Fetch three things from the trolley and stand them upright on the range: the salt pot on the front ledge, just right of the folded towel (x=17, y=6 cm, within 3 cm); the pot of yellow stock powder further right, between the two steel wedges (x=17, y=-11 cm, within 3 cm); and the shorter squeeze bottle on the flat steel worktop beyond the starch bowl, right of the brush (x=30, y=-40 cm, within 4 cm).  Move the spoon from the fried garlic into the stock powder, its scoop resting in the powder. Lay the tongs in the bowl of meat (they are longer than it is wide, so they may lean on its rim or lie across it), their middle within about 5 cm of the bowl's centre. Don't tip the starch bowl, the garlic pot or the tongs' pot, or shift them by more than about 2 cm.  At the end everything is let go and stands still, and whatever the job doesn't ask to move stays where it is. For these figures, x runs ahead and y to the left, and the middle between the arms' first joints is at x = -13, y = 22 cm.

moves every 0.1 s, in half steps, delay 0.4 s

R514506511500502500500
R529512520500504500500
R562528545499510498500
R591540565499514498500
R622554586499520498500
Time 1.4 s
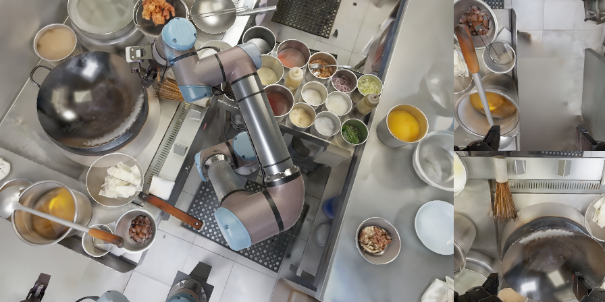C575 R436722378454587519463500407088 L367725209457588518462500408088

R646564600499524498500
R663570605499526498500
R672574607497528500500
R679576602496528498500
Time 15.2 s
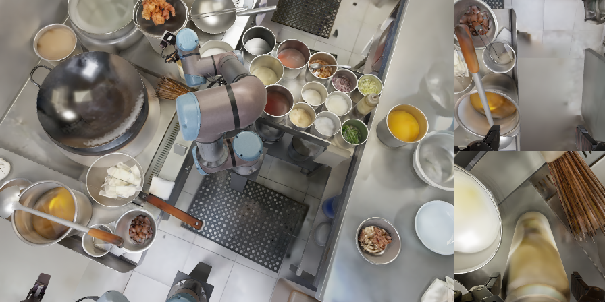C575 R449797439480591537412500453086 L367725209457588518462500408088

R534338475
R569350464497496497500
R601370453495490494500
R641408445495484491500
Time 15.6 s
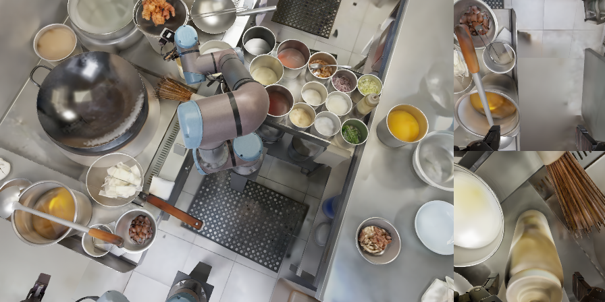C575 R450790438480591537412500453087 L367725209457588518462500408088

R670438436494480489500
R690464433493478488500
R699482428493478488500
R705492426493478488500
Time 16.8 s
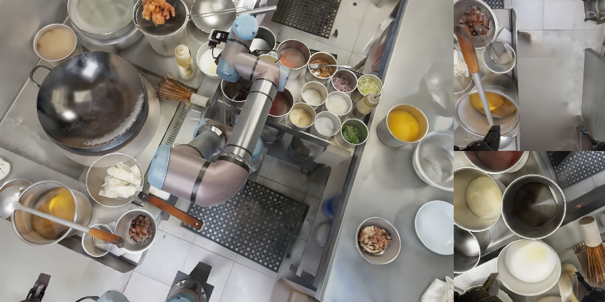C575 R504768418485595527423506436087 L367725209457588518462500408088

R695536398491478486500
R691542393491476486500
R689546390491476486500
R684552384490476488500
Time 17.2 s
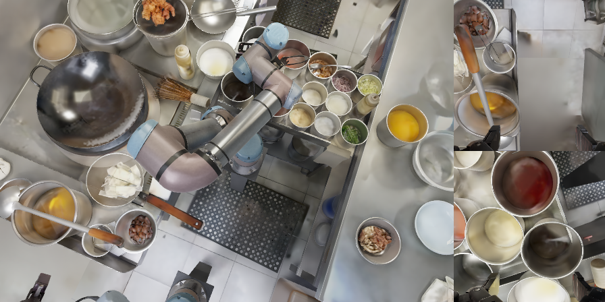C575 R529771408487597522430507429087 L367725209457588518462500408088

R681556381491476486500
R675562376491476486500
R671568371493476488500
R664572366493476488500
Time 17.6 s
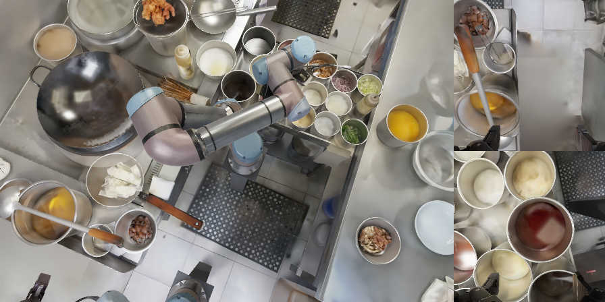C575 R553776396491598518438509422087 L367725209457588518462500408088

R660576364493476488500
R652576366493478488500
R644576367493478488500
R627568381491482489500
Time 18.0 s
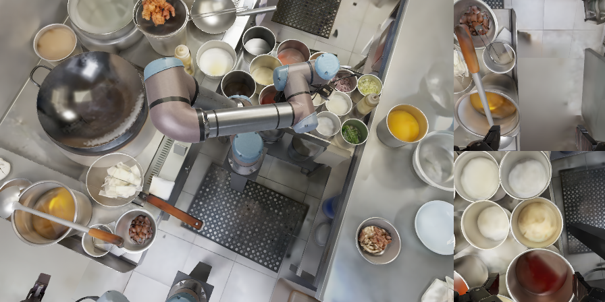C575 R574783382495599514447509416087 L367725209457588518462500408088

R612562393492484491500
R587548416494486492500
R568538434495490494500
R544524456496492495500
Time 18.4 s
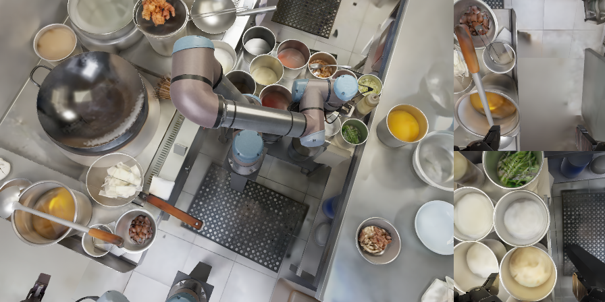C575 R593792366499599510456509411087 L367725209457588518462500408088

R527514473
R516506485
R509502492
R505500496
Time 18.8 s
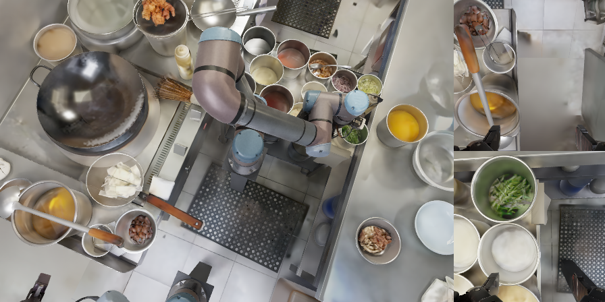C575 R605799355502600508461508408087 L367725209457588518462500408088

hold
hold
hold
hold
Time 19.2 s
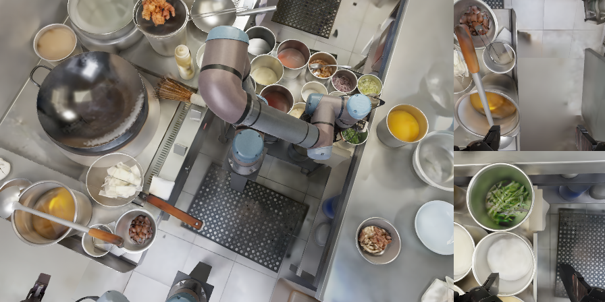C575 R607801353502600507463507407087 L367725209457588518462500408088

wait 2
R497512503501502502460
R497528505501502502460
R495556509500500500460
R493584513
R491598515500500500462
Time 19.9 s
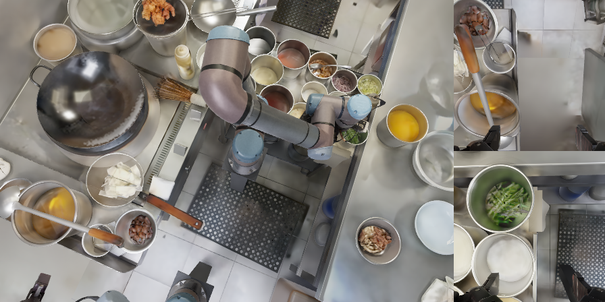C575 R607800352503600507463507407087 L367725209457588518462500408088

R491606515500500500475
R494604512500500500489
R495600509500500500489
R496584508
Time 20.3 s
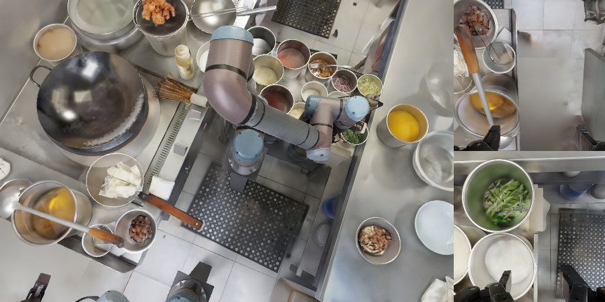C575 R607806353503600507463507408054 L367725209457588518462500408088

R497570505
R497548505
R497532503
R497518503
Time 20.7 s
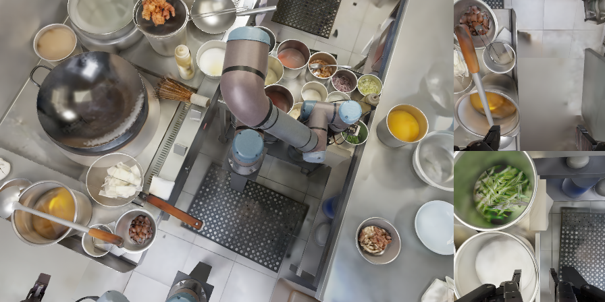C575 R607818355503600507463507408036 L367725209457588518462500408088

R498510501
R498506501
R498504501
R498504501
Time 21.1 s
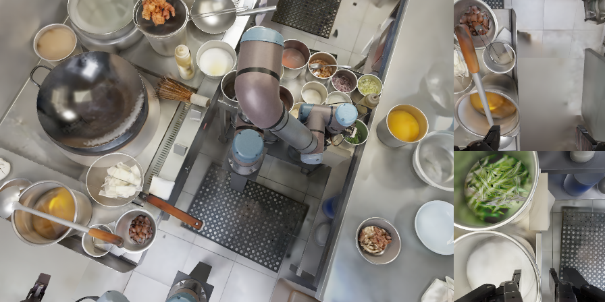C575 R607824355503600507463508408036 L367725209457588518462500408088

hold
hold
hold
hold
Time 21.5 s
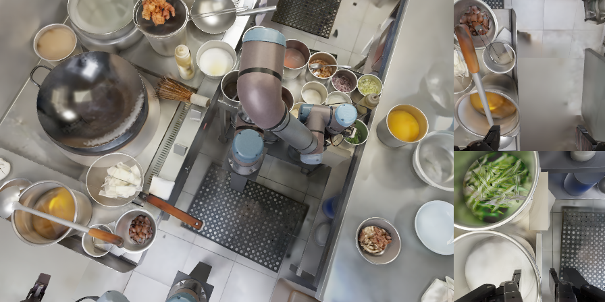C575 R607825355503600507463507408036 L367725209457588518462500408088

hold
R500498500500500500464
R500498500500500500464
R500498500500500500464
hold
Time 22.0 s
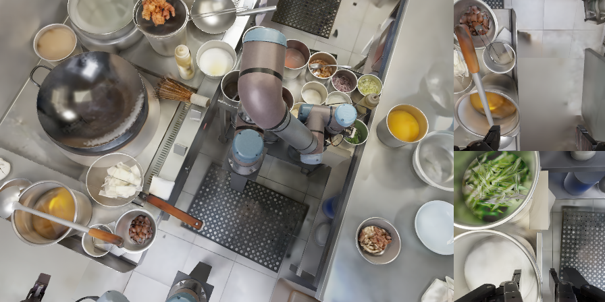C575 R607825355503600507463507408036 L367725209457588518462500408088

R500498500500500500476
R500498500500500500490
R500498500500500500494
R500498500500500500494
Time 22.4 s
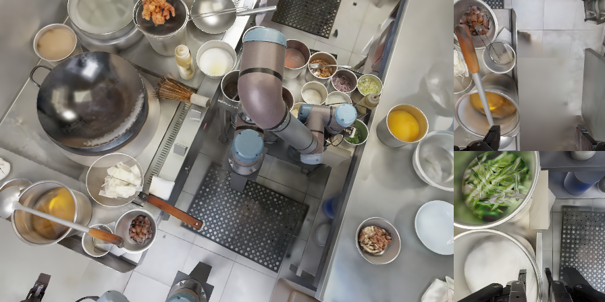C575 R606825355503600507463507408017 L367725209457588518462500408088

R502492499500500500494
R503488500
R503476500
R504468502
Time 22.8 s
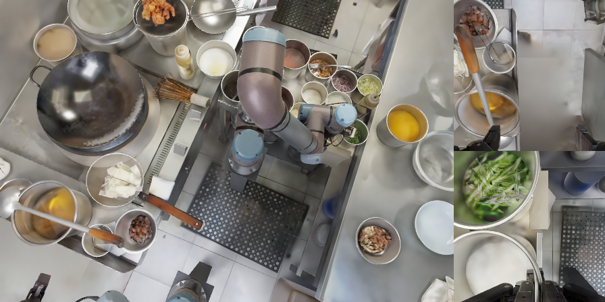C575 R606825355503600507463507408006 L367725209457588518462500408088

R504446502
R505426503
R504396505
R504374505
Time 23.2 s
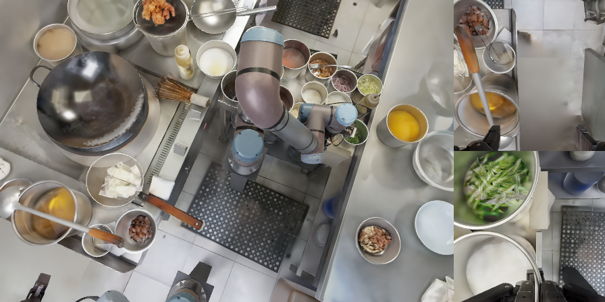C575 R606824355502600507463507408005 L367725209457588518462500408088

R504350507
R504334507
R504340507
R504350507
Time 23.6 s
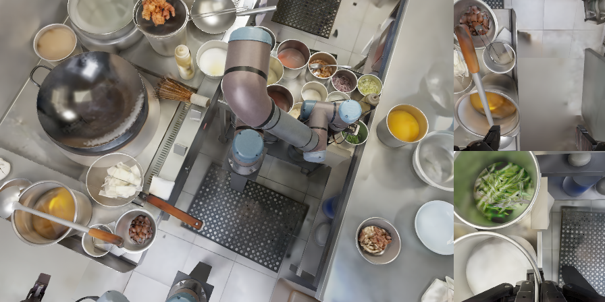C575 R607816356502600507463507408005 L367725209457588518462500408088

R502378506
R501402504
R501434504
R501460502
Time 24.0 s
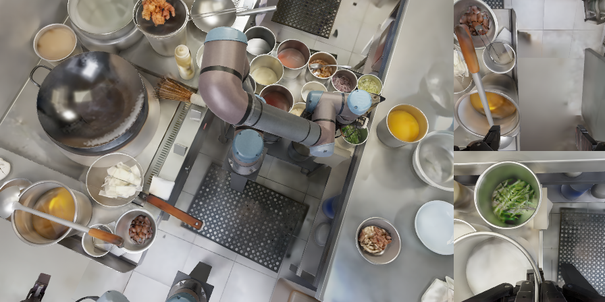C575 R607797356502600507463507408005 L367725209457588518462500408088

R501478502
R501490502
R503494500
R503496500
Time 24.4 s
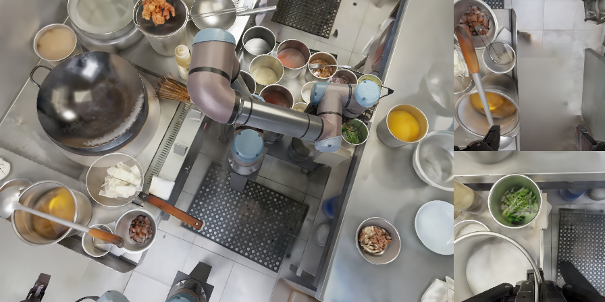C575 R607785357502600507463507408005 L367725209457588518462500408088

hold
hold
hold
hold
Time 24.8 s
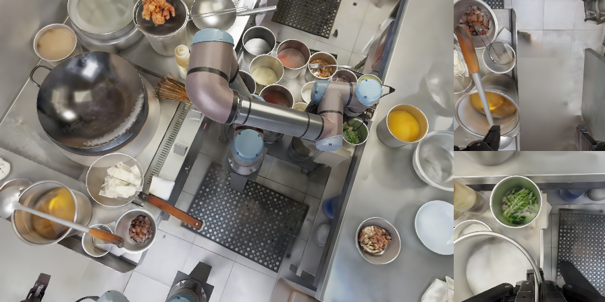C575 R607783357502600507463507408005 L367725209457588518462500408088

hold
R483500511
R468500521
R431500546
R397502566
R365500587
R340500602
R325500612
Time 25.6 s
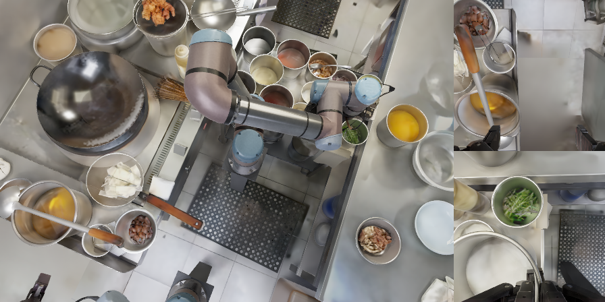C575 R606782358503600507463508408005 L367725209457588518462500408088

R316500616
R311500616
R305500612
R302500605
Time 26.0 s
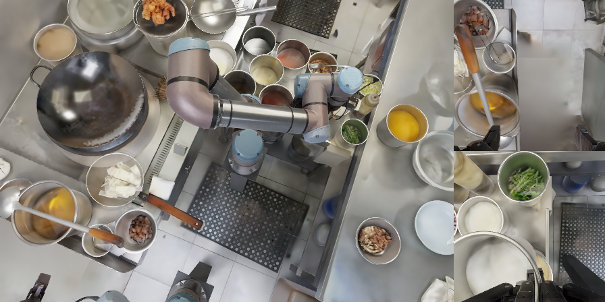C575 R592782368503600507463508408005 L367725209457588518462500408088

R298500600
R295500590
R291500582
R286500573
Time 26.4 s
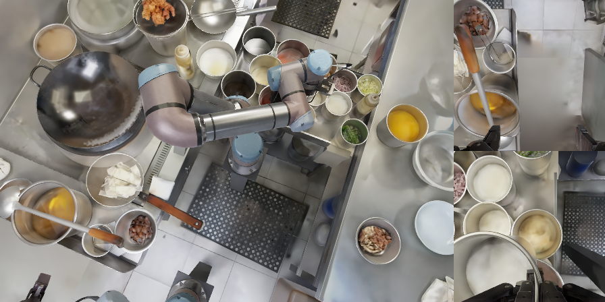C575 R570782383503600507463508408005 L367725209457588518462500408088

R284500565
R281502554
R281500547
R277502530
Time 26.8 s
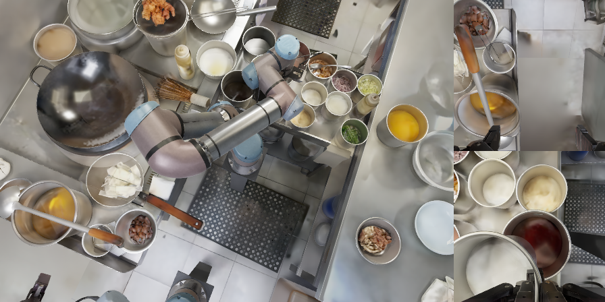C575 R545781395503600507463508408005 L367725209457588518462500408088

R275502515
R280502486
R282502461
R297502425
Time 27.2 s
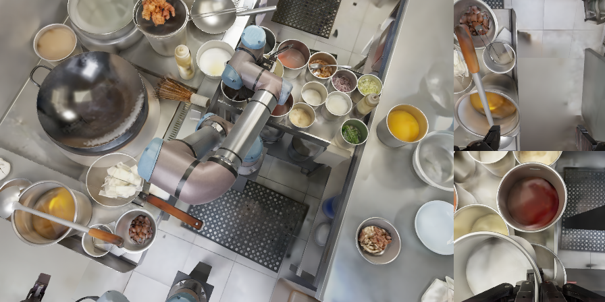C575 R519781402503600507463507408005 L367725209457588518462500408088

R309502395
R332504363
R353504339
R373504319
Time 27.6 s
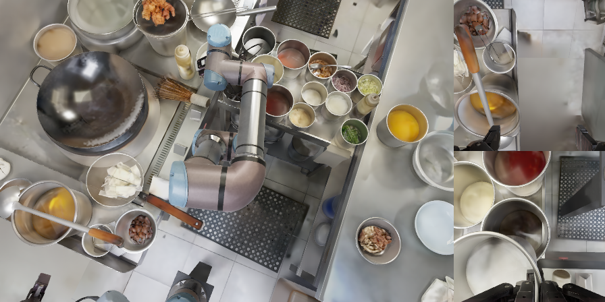C575 R492781402502600507463507408005 L367725209457588518462500408088

R389506307
R399506301
R406506296
R408506296
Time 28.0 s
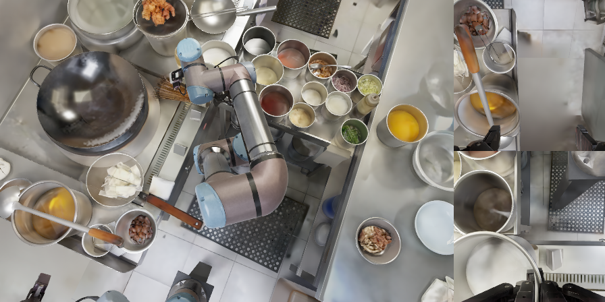C575 R471781388502600507463507408005 L367725209457588518462500408088

R410506295
R410506295
R410506295
R410506297
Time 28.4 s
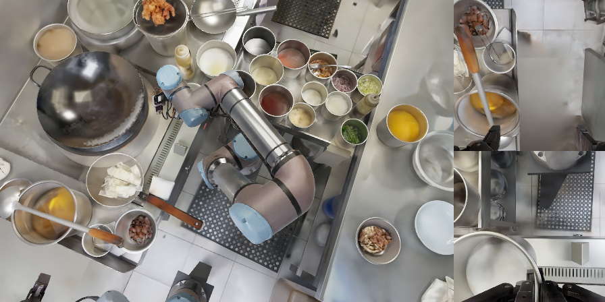C575 R457782364502600507463507408005 L367725209457588518462500408088

R412506301
R420520320
R428536339
R448572380
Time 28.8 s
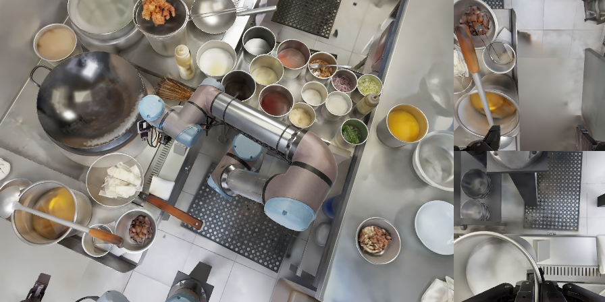C575 R445782340502600507463507408005 L367725209457588518462500408088

R463606414
R480622447
R492632471
R497620484
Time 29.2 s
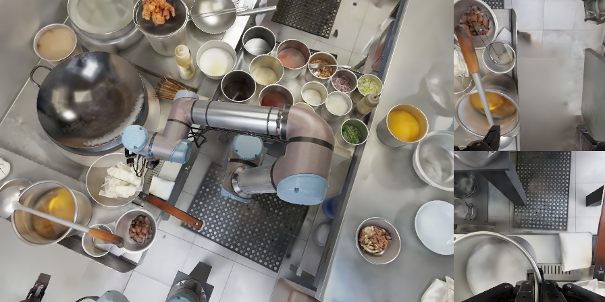C575 R435784318503600507463507408005 L367725209457588518462500408088

R502606493
R503584497
R504564499
R504542499
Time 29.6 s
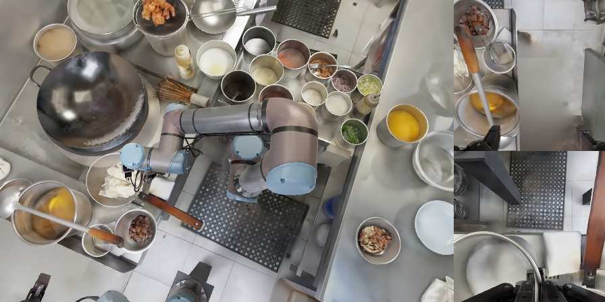C575 R431797310502600507463507408005 L367725209457588518462500408088

R503526500
R503516500
R503510500
R503506500
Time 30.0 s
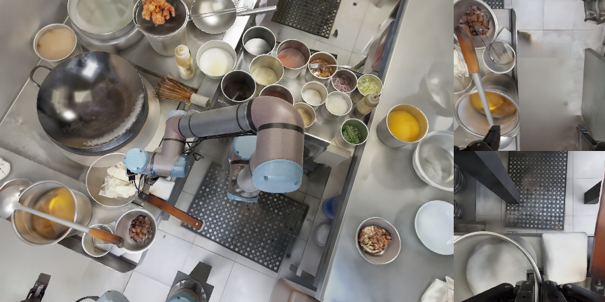C575 R431808309502600507463507408005 L367725209457588518462500408088

R503504500
R503504500
hold
hold
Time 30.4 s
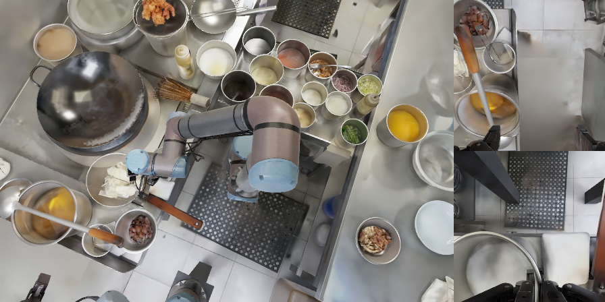C575 R431810309502600507463507408005 L367725209457588518462500408088

hold
R503498500502500499529
R503496500500500500529
R503494500500500500529
R502490499500500500529
R500476500500500500518
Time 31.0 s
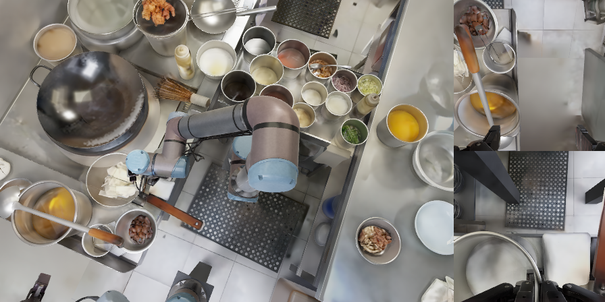C575 R431811309503600507463507408005 L367725209457588518462500408088

R499462498
R497422500
R497388500
R506362513
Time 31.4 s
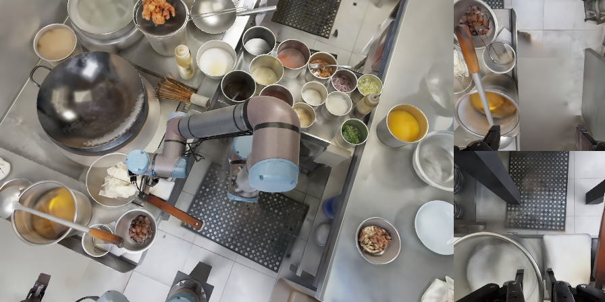C575 R432810309503600507463508408032 L367725209457588518462500408088

R516346526501502502500
R538366562500520503500
R559388594500538503500
R581422628500554503500
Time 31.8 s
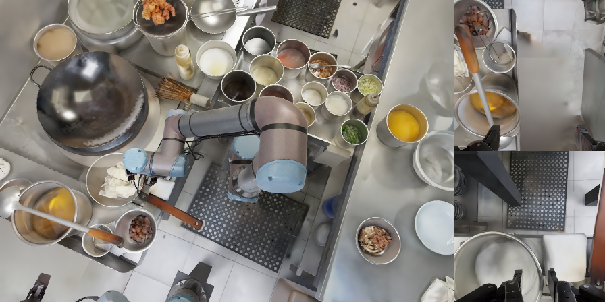C575 R432803309503600507463508408034 L367725209457588518462500408088

R598448652500566503500
R609466669501572504500
R617478678501574504500
R621484683501574504500
